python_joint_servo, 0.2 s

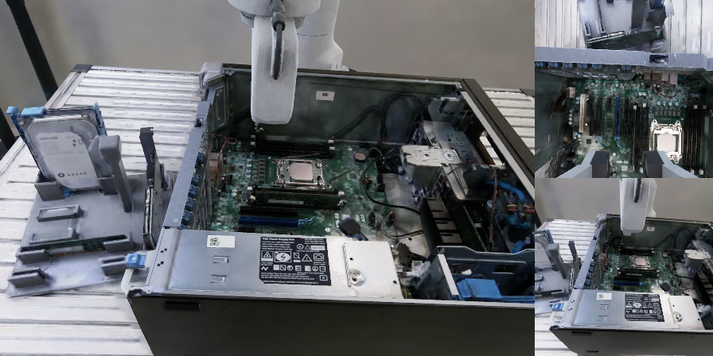R joints 16 -11 5 -152 1 141 121, 389 145 230, 1 -1 -100, -82 -57 0, 23. Camera 697 333 458, -62 -36 -70, -55 83 6
arm.servo_j([0.278, -0.194, 0.084, -2.654, 0.014, 2.466, 2.103])
arm.gripper.move(0.023)

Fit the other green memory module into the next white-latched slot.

arm.servo_j([0.240, -0.114, 0.033, -2.570, 0.005, 2.454, 1.981])
arm.gripper.move(0.024)
